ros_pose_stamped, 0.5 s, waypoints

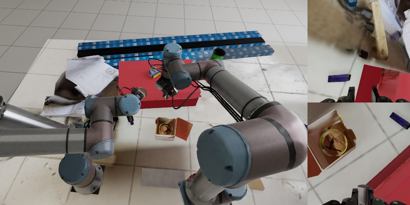R 430 -40 183, 0 1 -100, 55 84 1, 17. L 322 164 177, 47 22 -85, 77 38 52, 28. Camera -153 -9 939, 57 4 -82, 9 -100 2
right_pose: {position: {x: 0.4297, y: -0.0399, z: 0.1826}, orientation: {x: -0.286, y: -0.958, z: -0.004, w: 0.000}}
right_gripper: {position: 0.0166}
left_pose: {position: {x: 0.3217, y: 0.1638, z: 0.1772}, orientation: {x: 0.511, y: 0.816, z: 0.226, w: 0.147}}
left_gripper: {position: 0.0281}

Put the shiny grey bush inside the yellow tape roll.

right_pose: {position: {x: 0.3119, y: -0.0524, z: 0.1264}, orientation: {x: -0.419, y: -0.908, z: -0.003, w: 0.000}}
right_gripper: {position: 0.0001}
left_pose: {position: {x: 0.3248, y: 0.1896, z: 0.1838}, orientation: {x: 0.521, y: 0.799, z: 0.254, w: 0.162}}
